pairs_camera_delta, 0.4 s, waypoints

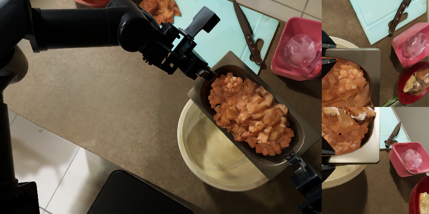R 350 134 677, 2 -46 89, 75 59 29, 16. L 142 -94 739, 68 25 69, 42 65 -64, 17. Camera 902, 0 -25 -97

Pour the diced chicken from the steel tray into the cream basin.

R: position x=+11 y=-1 z=-7 rotation rx=+3.2 ry=+3.0 rz=+0.2 grip=-16 | L: position x=+15 y=-4 z=-9 rotation rx=+2.5 ry=+3.5 rz=-0.8 grip=-17
